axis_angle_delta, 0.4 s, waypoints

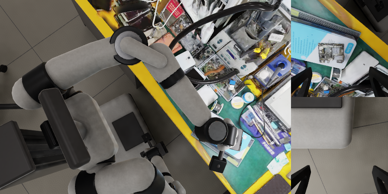R 197 -176 -381, 0 1 -100, 100 0 0, 89. L 405 -197 142, 5 5 -100, -74 68 0, 81. Base. Camera 182 -108 958, 9 17 -98, 88 -47 0

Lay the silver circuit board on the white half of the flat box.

done
